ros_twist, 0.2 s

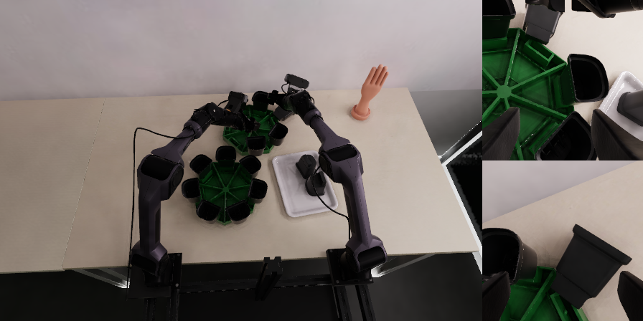R 608 -133 117, 64 10 -77, -20 -94 -29, 89. L 478 5 161, 37 -63 -68, -65 -70 30, 62. Camera -178 41 1010, 50 0 -86, -1 -100 -1

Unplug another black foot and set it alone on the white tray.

right_twist: {linear: {x: 0.011, y: -0.012, z: -0.021}, angular: {x: 0.22, y: 0.02, z: -0.41}}
right_gripper: {position: 0.090}
left_twist: {linear: {x: -0.068, y: 0.021, z: 0.081}, angular: {x: 0.04, y: -0.29, z: -0.25}}
left_gripper: {position: 0.062}
